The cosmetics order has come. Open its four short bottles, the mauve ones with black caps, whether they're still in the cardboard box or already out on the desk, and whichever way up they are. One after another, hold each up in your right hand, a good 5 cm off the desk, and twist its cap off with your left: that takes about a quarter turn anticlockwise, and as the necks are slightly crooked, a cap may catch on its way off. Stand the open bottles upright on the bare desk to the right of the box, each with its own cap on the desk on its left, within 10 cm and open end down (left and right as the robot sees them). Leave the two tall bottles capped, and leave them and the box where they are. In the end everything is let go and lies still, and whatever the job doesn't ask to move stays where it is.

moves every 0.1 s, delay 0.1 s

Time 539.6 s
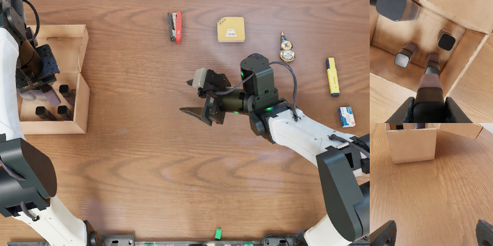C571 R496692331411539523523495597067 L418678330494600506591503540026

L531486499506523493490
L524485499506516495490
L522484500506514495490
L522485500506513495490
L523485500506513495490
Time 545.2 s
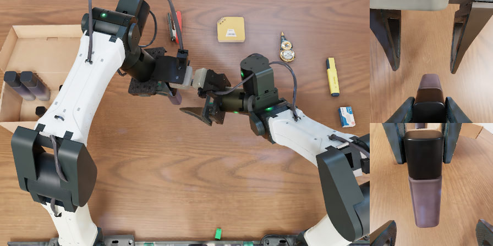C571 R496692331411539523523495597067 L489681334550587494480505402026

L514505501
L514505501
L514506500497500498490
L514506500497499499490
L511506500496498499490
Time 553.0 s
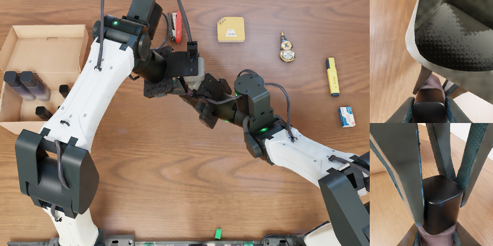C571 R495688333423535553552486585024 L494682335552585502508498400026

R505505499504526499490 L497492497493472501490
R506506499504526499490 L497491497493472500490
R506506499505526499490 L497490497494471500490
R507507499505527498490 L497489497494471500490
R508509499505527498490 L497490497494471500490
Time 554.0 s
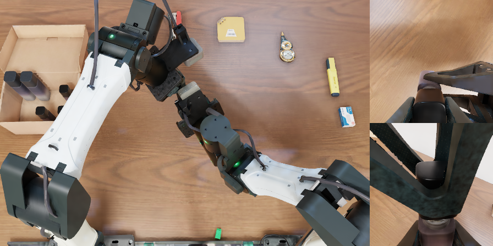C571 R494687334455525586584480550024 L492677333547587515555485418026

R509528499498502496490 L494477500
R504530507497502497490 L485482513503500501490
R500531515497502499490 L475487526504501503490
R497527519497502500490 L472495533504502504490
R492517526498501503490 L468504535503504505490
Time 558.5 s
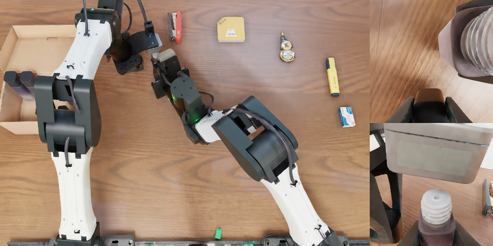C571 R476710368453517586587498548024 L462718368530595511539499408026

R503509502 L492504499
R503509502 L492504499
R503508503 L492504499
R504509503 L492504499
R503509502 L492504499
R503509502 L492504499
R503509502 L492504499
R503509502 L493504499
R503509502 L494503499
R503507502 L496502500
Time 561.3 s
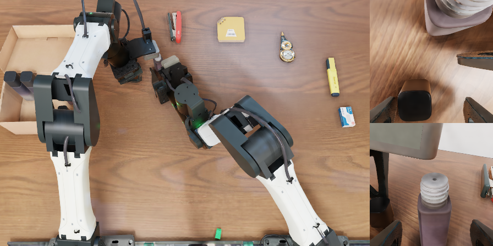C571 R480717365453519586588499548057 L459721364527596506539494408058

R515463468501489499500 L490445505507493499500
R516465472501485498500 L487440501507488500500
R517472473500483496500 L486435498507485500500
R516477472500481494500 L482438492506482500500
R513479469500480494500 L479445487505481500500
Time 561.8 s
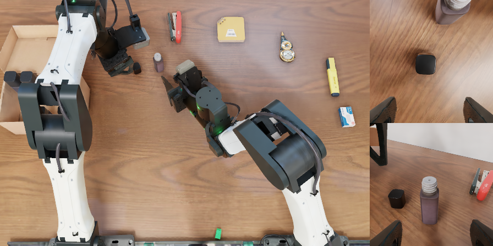C571 R488707356443521579581499559057 L454706364526596510548497412058

R512479468500479494500 L476451481503480500500
R507484474500483495500 L483463485502485500500
R508483474501483495506 L483466484502485500500
R511484471500482495506 L481467480501484500500
R516481468500481494500 L475463475501481500500
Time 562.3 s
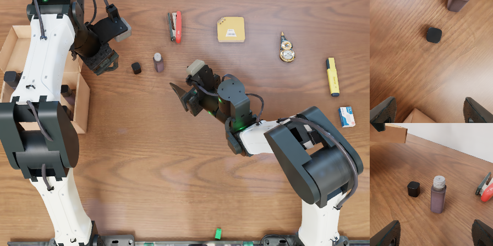C571 R493701349430527566568497573061 L446694357523596517564498423058

R510482474502485496500 L480466483503485500500
R508481472502483497500 L480467482503485500494
R511486469500482495500 L479471477502484500494
R516483467500481495500 L473470472501482500500
R510482473503484497500 L480472480502486501500
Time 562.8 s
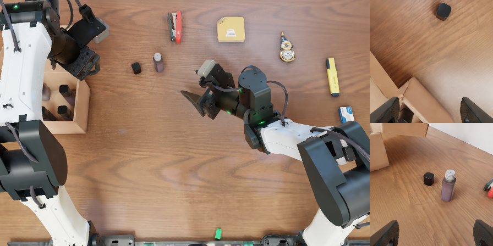C571 R500696342421533551554498584062 L436686349519596520577498437053

R508482471503483498500 L479474480503486501500
R509484468502481496500 L477478476502484500500
R512478468503480497500 L471477471502482500500
R506473478507484499500 L478478478502486501500
R493475485509485500500 L479481478502486501500
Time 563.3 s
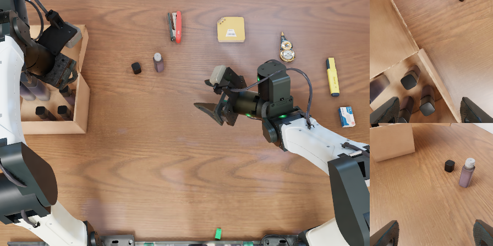C571 R506691333414540533537501593062 L423679339514596525589499454053

R484484488507486500500 L476485475502485500500
R481490488505486499500 L470486469502482500500
R484494489503489499500 L478485478502486501500
R481502490502492499500 L480491480503487501495
R478508493501494499500 L477499478502486501495
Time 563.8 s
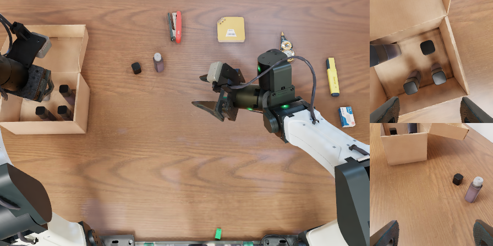C571 R503687332411539526527496596062 L414677330510596526595499470050

R474510496500495499500 L471504473502483501500
R481510497 L475512480502481501500
R490509497 L483518488502482501500
R495507496 L491517492501485501500
R496507495 L496515495501490501500
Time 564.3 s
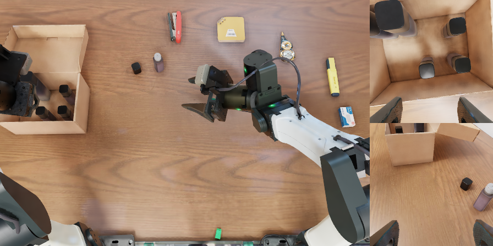C571 R497690332411538523523495597062 L405686323504596528599499488048

R496507495 L498511499502493501500
R496508494 L500508501502495501500
R496508493 L501504500502496501500
R497507493 L501503501502497501500
R497507493 L501503501
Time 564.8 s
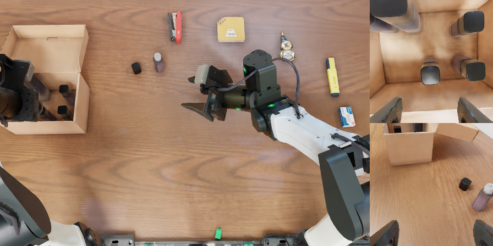C571 R497690333410538523523494597062 L404693323502596528600499494048

R497507492 L501502501
R497507492 L501503501
R497507492 L501504501
R497507492 L501505502
R497507492 L501503501
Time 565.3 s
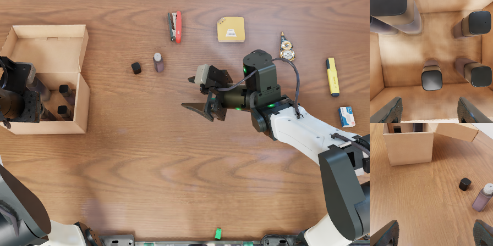C571 R497690333410538523523494597062 L404696323502596530600500495048

R497507493
R499506494
R500505496
R501505496
R501505496
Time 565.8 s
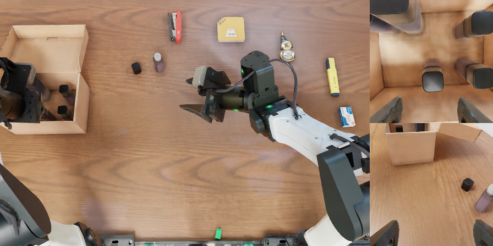C571 R496691332411538523522494597062 L403696323501596530600500496048

R501505496 L502500501
R501505496 L502500501
R501505496 L502499500
R500503497 L502499500
R500502498 L502499501
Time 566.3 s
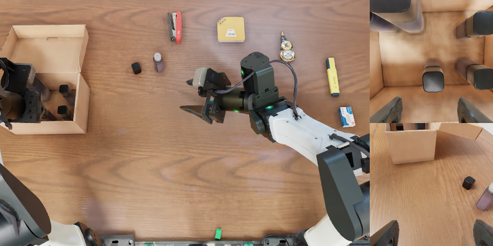C571 R496692331411539522522495597062 L403697323501596529600500497048

L502499501
L502498501
L502499501
L504511504500498500500
L505523508499495500500
L506528506498496499500
L504528503497497498500
L502520501
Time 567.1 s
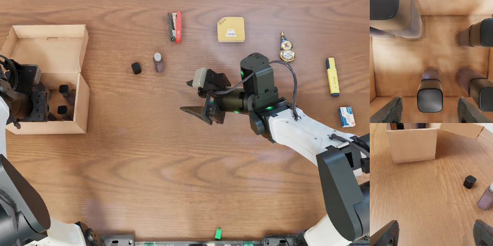C571 R496692331411539522522495597062 L404703326499595530600500501048

L502514501
L502510501
L502507501
L502505501
L502503501
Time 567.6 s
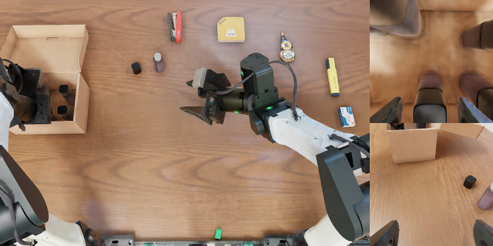C571 R496692331411539522522495597062 L404708326500596529600500502048

L502502501499501500460
L502502500499501500460
L502502501500501500475
L502502500500501500475
L502502500499501500475
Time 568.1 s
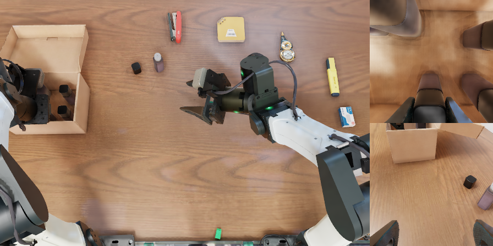C571 R496692331411539522522495597062 L404708326500596529600500502026

L500484504
L498465508
L495444512
L492431515505501503490
L493430514506501503490
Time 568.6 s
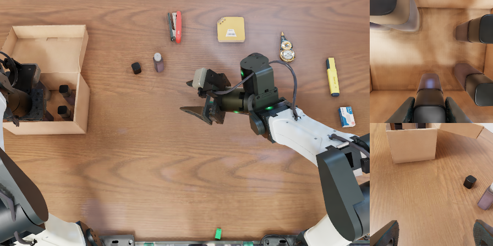C571 R496692331411539522522495597062 L405697325502597523600497502026

L493430513506501503490
L502440513507509502490
L511452513508516501490
L527471511507524499490
L539480512507529498490
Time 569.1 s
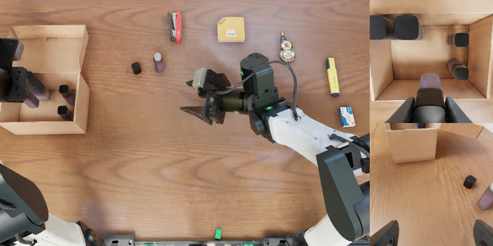C571 R496692331411539522522495597062 L405678327502596526600499496026

L546484511508531497490
L547484509509531496490
L547485506509531496490
L549487502508531495490
L550489500508531495490
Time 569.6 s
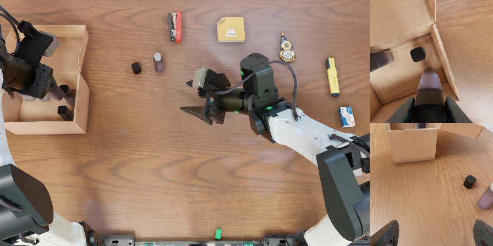C571 R496692331411539522522495597062 L422677333516595527591496459026

L550490499508531495490
L550490499508531495490
L550490499508531495490
L549491499508531494490
L549493498508531494490
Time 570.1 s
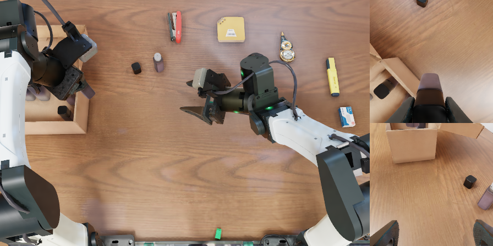C571 R496692331411539522522495597063 L438678335528593523573495432026

L549496498507531493490
L549499498506531493490
L549501499505531493490
L549502499505531493490
L548500500506531493490
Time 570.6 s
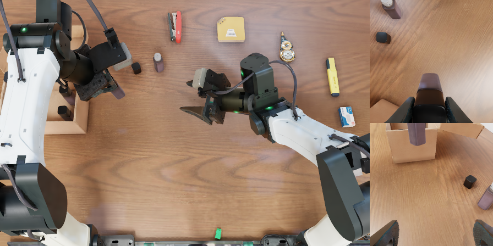C571 R496692331411539522522495597063 L455680335539591515544497410026

L548496501507530493490
L548493502507530493490
L548492502507530492490
L548493501507531492490
L546493500507529492490
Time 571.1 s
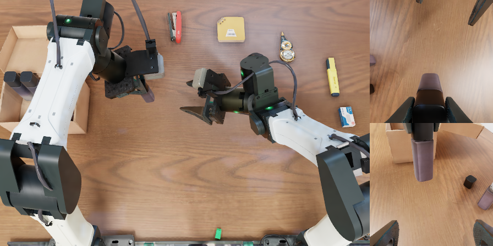C571 R496692331411539522522495597063 L473684336545589502509498400026

L535492501506522492490
L530490500506517492490
L527489499505513493490
L528489498504512493490
L525489498503510494490
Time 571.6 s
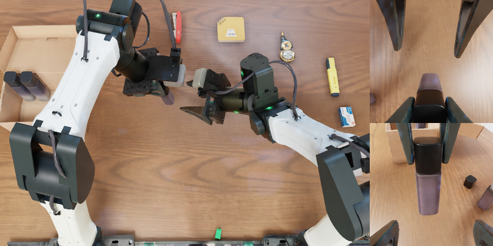C571 R496692331411539522522495597063 L486685335547588494484502401026

L521490499503507494490
L518490500503505494490
L517490499502504495490
L518490499502503494490
L518490499501502495490
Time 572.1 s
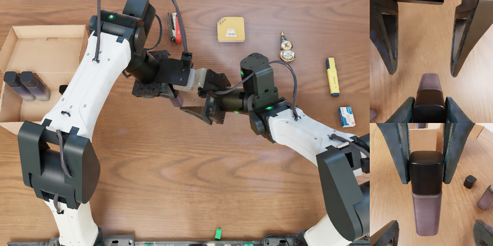C571 R496692331411539522522495597063 L490685334547588492480503402026

L518490499501501495490
L515490499501501495490
L511490500501501495490
L508491500500501495490
L508490501501501495490
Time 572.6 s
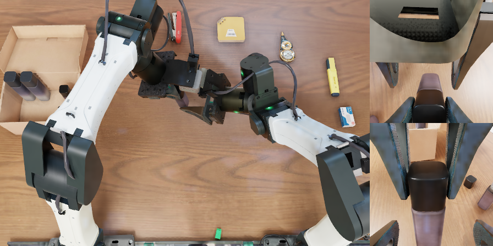C571 R496692331411539522522495597063 L493685334548588493479503402026

L508490501501501495490
L508491500501501495490
L508491500501501495490
L508491500500501495490
L507491499500501495490
L507491500500501495490
L508491499500501495490
L508491499500501495490
L507491499500501495490
L507491499500501495490
R498500500 L508491499500501495490
R495500499500501501500 L507491499500501495490
R493498501501501501500 L508491499500502495490
R493497504 L508491499500502495490
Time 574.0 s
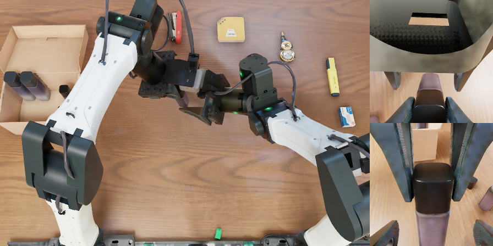C571 R495692330411539522522495597063 L493685334548588493479504402026

R495497506 L507491500500502495490
R496496507502501501500 L507491500500502495490
R496495507502501501460 L508491500500502495490
R497496507502501501460 L508490500500501495490
R497496507502501501460 L508491500500501495490
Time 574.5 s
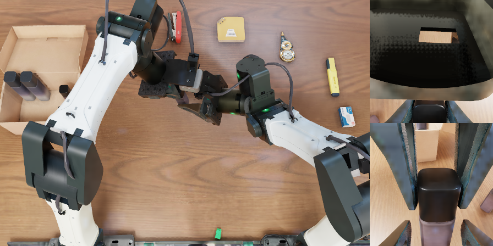C571 R494692330411539523522495597033 L493685334548588493479504402026

R497496507502501501475 L508491500500502495490
R497496506502500501476 L507491500500502495490
R497496506502500501477 L508491500500502495490
R497496506502500501477 L508490500500501495490
R499498505503508501490 L504494500499494495490
R500499504504515500490 L500497500497486495490
R500500501504521500490 L499496497494479496490
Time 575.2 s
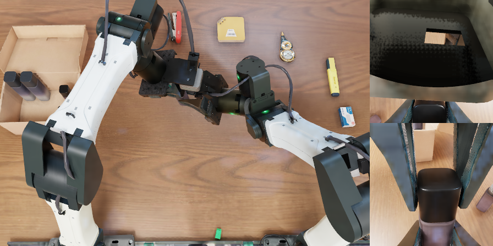C571 R494693331412539527527493596023 L493686335549587495482504402026

R500494501505524501490 L500490496493476496490
R501490504506526501490 L500484499494473496490
R502490505507526501490 L500483499494472497490
R503491505507527501490 L500482499493472497490
R504492505507527501490 L501481499494472497490
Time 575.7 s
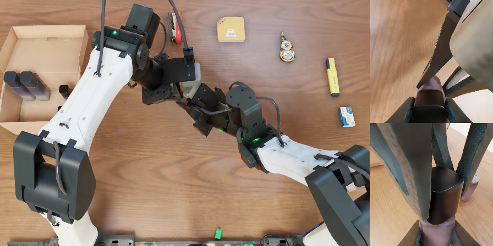C571 R493694331426536557556485582023 L491687333549587503515495401026

R506493505506528501490 L502481500495473497490
R508494505506528501490 L502480499495473497490
R509495505507528501490 L503479499495473497490
R509496505507528500490 L503480499496473497490
R509502505505521500490 L501480499497481497490
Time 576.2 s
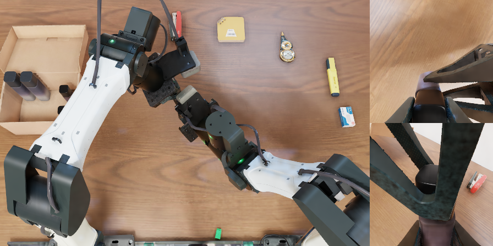C571 R493692332446530579577480561023 L490685333546588512545489411026

R509506505502513500490 L500480499499489497490
R509508505501508499490 L499475500501495497490
R508509504501505500490 L499470499502498497490
R509511504501504500490 L498464500504499497490
R509513504500504499490 L498463501504500497490
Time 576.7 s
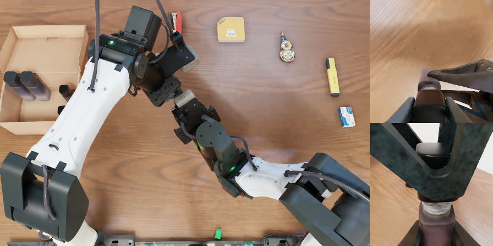C571 R493694332454527585583478552023 L489682332544589514556485419026

R503514509500504501490 L487469510505500498490
R497514515500504504490 L476474521506501500490
R494513518500503505490 L470482524505501501490
R488506524500503507490 L468493527504503502490
R483499527502502510490 L468501526503504504490
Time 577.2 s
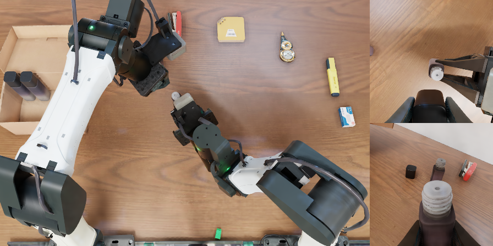C571 R492702333455529585584480551023 L482676335542589515559486420026

R481498530502502511490 L465503528504504504490
R488500523501502509490 L474499521505504503490
R489501523500502508490 L476505519505504504490
R486500525501502509490 L476511519504505505490
R483501528501501510490 L472519522503504505490
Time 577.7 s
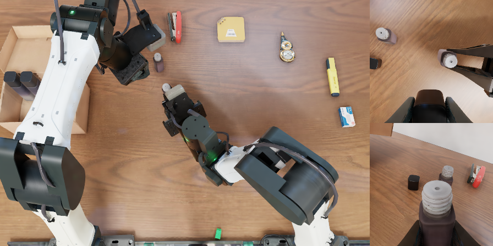C571 R485704340454524586586487549023 L470680343537592515559489420026

R489500522501501508490 L477513520504503504490
R492501520501501508490 L483517515504503504490
R491501520501501508490 L487524512504503505490
R490504522501501508490 L486537508501503505490
R494503518501501507490 L487532503498502505490
